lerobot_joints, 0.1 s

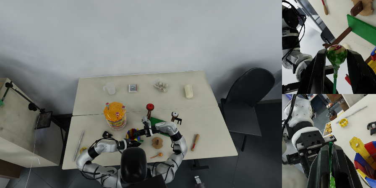R joints -66 -52 16 0 100 73 33, 235 3 235, -12 97 -20, 76 -4 -64, 3. L joints -56 72 -29 -39 34 -38 -28, 195 -14 188, 19 -88 -44, 56 46 -69, 25. Camera -106 -13 1159, 57 -3 -82, -5 -100 0
{"right_j1.pos": -66.1, "right_j2.pos": -52.0, "right_j3.pos": 15.5, "right_j4.pos": -0.4, "right_j5.pos": 100.5, "right_j6.pos": 73.0, "right_j7.pos": 32.7, "right_grip.pos": 3, "left_j1.pos": -56.4, "left_j2.pos": 71.8, "left_j3.pos": -28.5, "left_j4.pos": -39.1, "left_j5.pos": 34.0, "left_j6.pos": -38.3, "left_j7.pos": -27.7, "left_grip.pos": 30}

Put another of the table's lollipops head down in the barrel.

{"right_j1.pos": -66.1, "right_j2.pos": -51.8, "right_j3.pos": 15.2, "right_j4.pos": -0.5, "right_j5.pos": 100.4, "right_j6.pos": 72.6, "right_j7.pos": 33.3, "right_grip.pos": 0, "left_j1.pos": -51.6, "left_j2.pos": 63.4, "left_j3.pos": -18.7, "left_j4.pos": -37.1, "left_j5.pos": 31.0, "left_j6.pos": -45.1, "left_j7.pos": -38.3, "left_grip.pos": 0}
